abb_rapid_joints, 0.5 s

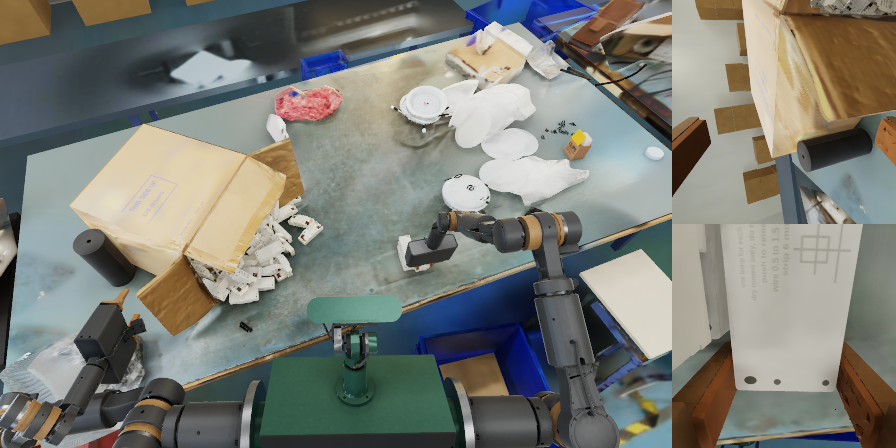R joints 50 96 90 71 4 36 -9, 510 -249 46, 7 1 -100, 19 -98 0, 36. L joints -87 -11 -26 -144 76 -97 -134, 250 497 368, 94 0 -35, -35 1 -94, 72. Camera -121 19 1216, 57 1 -82, -1 -100 -2
T_ROB_R: MoveAbsJ [50.3,95.5,90.0,71.5,4.3,35.8,-9.2], vmax, fine, tool0;
T_ROB_R: g_MoveTo 36.4;
T_ROB_L: MoveAbsJ [-87.4,-11.1,-26.1,-144.0,76.0,-97.3,-133.6], vmax, fine, tool0;
T_ROB_L: g_MoveTo 72.0;

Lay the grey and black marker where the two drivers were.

T_ROB_R: MoveAbsJ [50.3,95.5,90.0,71.5,4.3,35.8,-9.3], vmax, fine, tool0;
T_ROB_R: g_MoveTo 47.8;
